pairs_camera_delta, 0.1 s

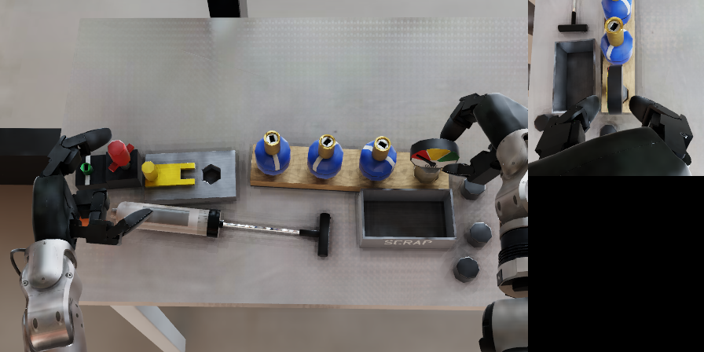R 240 -30 855, -53 37 77, 6 -88 46, 35, tips -12 61 129, -13 104 126, -47 42 59. L -164 -6 778, 87 -45 18, -49 -80 35, 96, tips 17 29 123, 16 142 132, 45 42 56. Camera 865, -3 -39 -92

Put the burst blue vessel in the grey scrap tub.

R: position x=-12 y=-22 z=-48 rotation rx=+0.6 ry=-0.1 rz=-0.7 grip=+6 index index_x=+0 index_y=+0 index_z=+0 | L: position x=+0 y=+0 z=+0
